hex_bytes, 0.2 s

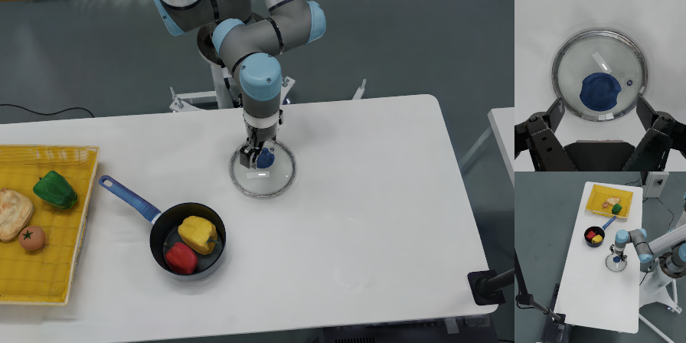R -6 933 509, 0 100 0, 54 0 84, 87. Camera 1020, -2 90 44, 100 2 0

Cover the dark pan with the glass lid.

7FE7FF873800800800000
